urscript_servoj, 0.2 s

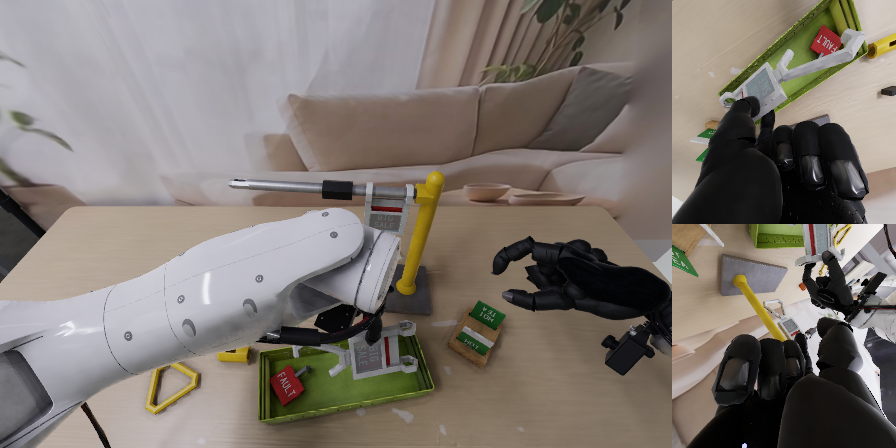R joints -126 -27 105 -111 4 -25 4, 395 -232 270, -1 97 -26, -100 -1 0, 25, tips -12 -133 200, 8 -165 202, -4 -123 119, -5 -129 104, 21 -117 96. L joints 34 -76 -14 -93 42 46 -74, 381 -65 143, -50 -36 -78, 80 15 -58, 10, tips -8 148 200, 9 158 186, -4 127 108, 4 136 94, 15 128 80. Camera 162 -9 622, 70 1 -72, 0 -100 -1
servoj([-2.1913, -0.4797, 1.8310, -1.9327, 0.0640, -0.4355, 0.0618]) # right
rq_move(182) # right
set_thumb([-0.012, -0.133, 0.200]) # right
set_index([0.008, -0.165, 0.202]) # right
set_middle([-0.004, -0.123, 0.119]) # right
set_ring([-0.005, -0.129, 0.104]) # right
set_little([0.021, -0.117, 0.096]) # right
servoj([0.5880, -1.3182, -0.2512, -1.6214, 0.7284, 0.8099, -1.2845]) # left
rq_move(228) # left
set_thumb([-0.008, 0.148, 0.200]) # left
set_index([0.009, 0.158, 0.186]) # left
set_middle([-0.004, 0.127, 0.108]) # left
set_ring([0.004, 0.136, 0.094]) # left
set_little([0.015, 0.128, 0.080]) # left

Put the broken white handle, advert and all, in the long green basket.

rq_move(185) # right
set_thumb([-0.012, -0.133, 0.201]) # right
servoj([0.6476, -1.3720, -0.2136, -1.5261, 0.7516, 0.8067, -1.2128]) # left
rq_move(255) # left
set_index([0.009, 0.159, 0.186]) # left
